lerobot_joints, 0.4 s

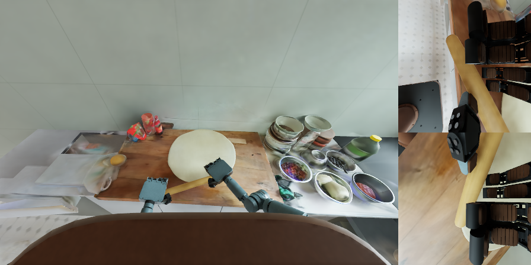R joints 119 -100 33 25 -137 -30 -29, 447 -83 59, -1 -14 -99, -99 -13 3, 31, tips -72 -75 107, -78 -119 114, -52 -122 109, -14 -82 62, 5 -92 53. L joints -61 -121 -99 71 -147 -42 15, 355 196 59, -5 12 -99, 95 30 -1, 30, tips -72 79 103, -76 125 112, -49 124 107, -12 82 61, 8 91 53. Torso joints 259. Base. Camera 60 2 819, 71 -1 -71, 0 -100 0
{"right_j1.pos": 118.8, "right_j2.pos": -99.8, "right_j3.pos": 32.8, "right_j4.pos": 24.7, "right_j5.pos": -137.3, "right_j6.pos": -30.3, "right_j7.pos": -29.4, "right_grip.pos": 21, "right_thumb_x.pos": -72.0, "right_thumb_y.pos": -74.6, "right_thumb_z.pos": 106.7, "right_index_x.pos": -77.7, "right_index_y.pos": -119.3, "right_index_z.pos": 114.5, "right_middle_x.pos": -51.5, "right_middle_y.pos": -122.2, "right_middle_z.pos": 109.5, "right_ring_x.pos": -14.2, "right_ring_y.pos": -81.7, "right_ring_z.pos": 61.9, "right_little_x.pos": 5.4, "right_little_y.pos": -92.0, "right_little_z.pos": 53.0, "left_j1.pos": -61.2, "left_j2.pos": -121.3, "left_j3.pos": -98.6, "left_j4.pos": 70.6, "left_j5.pos": -146.8, "left_j6.pos": -42.4, "left_j7.pos": 14.8, "left_grip.pos": 21, "left_thumb_x.pos": -72.1, "left_thumb_y.pos": 79.3, "left_thumb_z.pos": 103.2, "left_index_x.pos": -76.3, "left_index_y.pos": 125.4, "left_index_z.pos": 112.1, "left_middle_x.pos": -48.6, "left_middle_y.pos": 123.6, "left_middle_z.pos": 106.7, "left_ring_x.pos": -12.0, "left_ring_y.pos": 82.2, "left_ring_z.pos": 60.9, "left_little_x.pos": 8.3, "left_little_y.pos": 91.4, "left_little_z.pos": 52.6, "t1.pos": 258.6, "forward.pos": 0.0, "left.pos": 0.0, "turn_left.pos": 0.0}

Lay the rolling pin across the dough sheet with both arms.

{"right_j1.pos": 118.8, "right_j2.pos": -99.8, "right_j3.pos": 32.8, "right_j4.pos": 24.7, "right_j5.pos": -137.3, "right_j6.pos": -30.3, "right_j7.pos": -29.4, "right_grip.pos": 6, "right_thumb_x.pos": -72.3, "right_thumb_y.pos": -75.1, "right_thumb_z.pos": 106.4, "right_index_x.pos": -77.6, "right_index_y.pos": -119.1, "right_index_z.pos": 114.4, "right_middle_x.pos": -51.7, "right_middle_y.pos": -122.6, "right_middle_z.pos": 109.7, "right_ring_x.pos": -14.2, "right_ring_y.pos": -81.6, "right_ring_z.pos": 61.7, "right_little_x.pos": 5.4, "right_little_y.pos": -91.9, "right_little_z.pos": 52.8, "left_j1.pos": -61.2, "left_j2.pos": -121.3, "left_j3.pos": -98.6, "left_j4.pos": 70.6, "left_j5.pos": -146.8, "left_j6.pos": -42.4, "left_j7.pos": 14.8, "left_grip.pos": 6, "left_thumb_x.pos": -72.8, "left_thumb_y.pos": 79.6, "left_thumb_z.pos": 103.2, "left_index_x.pos": -76.5, "left_index_y.pos": 125.8, "left_index_z.pos": 112.3, "left_middle_x.pos": -48.7, "left_middle_y.pos": 123.8, "left_middle_z.pos": 106.8, "left_ring_x.pos": -12.1, "left_ring_y.pos": 82.3, "left_ring_z.pos": 61.0, "left_little_x.pos": 8.3, "left_little_y.pos": 91.5, "left_little_z.pos": 52.9, "t1.pos": 258.6, "forward.pos": 14.8, "left.pos": -12.2, "turn_left.pos": 0.0}
